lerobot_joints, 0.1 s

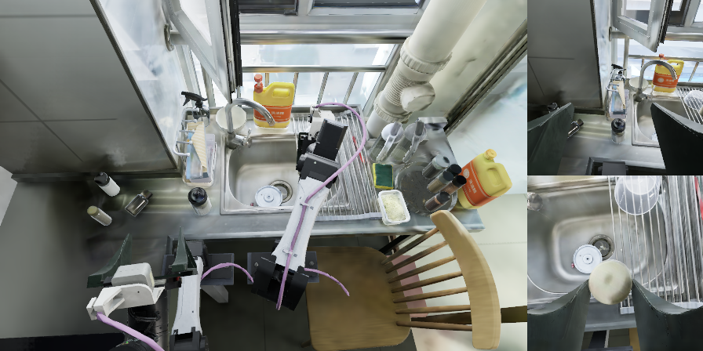R joints -23 58 65 -50 -14 -13, 261 -210 240, 75 -5 -66, -7 -100 -1, 45. L joints 6 19 107 -78 0 0, -38 131 459, 98 11 18, 11 -99 0, 87. Camera -193 -47 962, 48 -3 -88, -3 -100 2
{"right_j1.pos": -23.2, "right_j2.pos": 58.4, "right_j3.pos": 64.7, "right_j4.pos": -49.7, "right_j5.pos": -14.5, "right_j6.pos": -12.6, "right_grip.pos": 52, "left_j1.pos": 6.3, "left_j2.pos": 18.6, "left_j3.pos": 107.3, "left_j4.pos": -78.2, "left_j5.pos": 0.0, "left_j6.pos": 0.1, "left_grip.pos": 100}

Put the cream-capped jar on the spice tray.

{"right_j1.pos": -31.5, "right_j2.pos": 63.1, "right_j3.pos": 68.6, "right_j4.pos": -48.1, "right_j5.pos": -17.6, "right_j6.pos": -15.6, "right_grip.pos": 0, "left_j1.pos": 6.3, "left_j2.pos": 18.6, "left_j3.pos": 107.3, "left_j4.pos": -78.2, "left_j5.pos": 0.0, "left_j6.pos": 0.1, "left_grip.pos": 100}
